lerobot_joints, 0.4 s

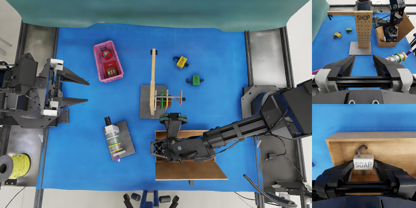R joints 23 23 12 -1 53 112, -159 -73 24, 3 1 -100, 3 -100 -1, 44. L joints 2 -57 62 -7 16 6, 0 196 250, -1 -90 -44, -100 0 0, 42. Camera -132 -15 771, 19 0 -98, 2 -100 1
{"right_j1.pos": 23.2, "right_j2.pos": 23.3, "right_j3.pos": 11.6, "right_j4.pos": -1.0, "right_j5.pos": 53.0, "right_j6.pos": 112.1, "right_grip.pos": 67, "left_j1.pos": 2.2, "left_j2.pos": -56.8, "left_j3.pos": 62.0, "left_j4.pos": -6.7, "left_j5.pos": 15.8, "left_j6.pos": 6.4, "left_grip.pos": 65}

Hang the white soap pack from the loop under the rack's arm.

{"right_j1.pos": 23.6, "right_j2.pos": 18.5, "right_j3.pos": 9.7, "right_j4.pos": -1.7, "right_j5.pos": 58.9, "right_j6.pos": 112.3, "right_grip.pos": 50, "left_j1.pos": 2.2, "left_j2.pos": -56.8, "left_j3.pos": 62.0, "left_j4.pos": -6.7, "left_j5.pos": 15.8, "left_j6.pos": 6.4, "left_grip.pos": 65}
